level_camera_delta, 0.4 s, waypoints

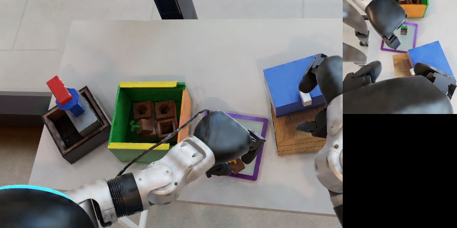R 42 686 323, -59 81 7, 11 0 99, 52, tips -22 54 131, -25 114 125, -51 43 53. L -77 829 290, 8 98 -15, 86 1 51, 23, tips 19 67 125, 15 92 124, 47 33 51. Camera 854, -20 88 42, 97 23 0

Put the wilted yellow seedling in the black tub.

R500500500500500500507t500501500i500500500 L500500501500500500493t500501500i500499500
